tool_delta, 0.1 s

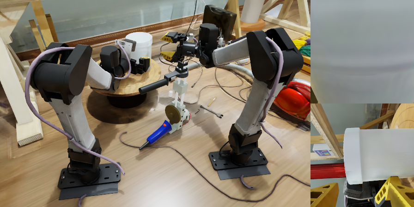R 37 350 749, -93 4 36, 2 100 -5, 53. L -79 402 757, 48 4 88, 88 2 -48, 93. Camera 615, 0 67 74, 100 0 0

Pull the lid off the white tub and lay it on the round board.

R502489504502500498499 L496499503502498498500
